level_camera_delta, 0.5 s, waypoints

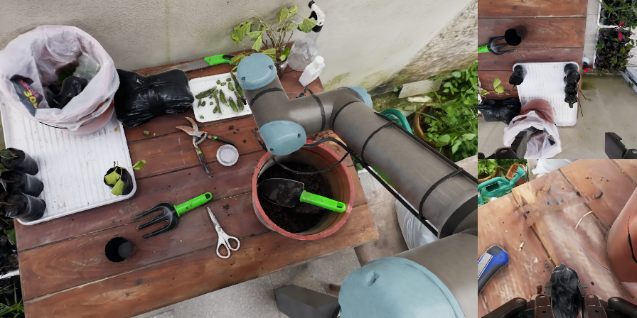R 217 844 305, 36 93 -11, -26 -1 -96, 31. L -325 452 7, -11 87 48, -97 2 -25, 88. Camera 885, 12 95 28, 99 -13 0

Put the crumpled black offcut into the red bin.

R344324518501500500469
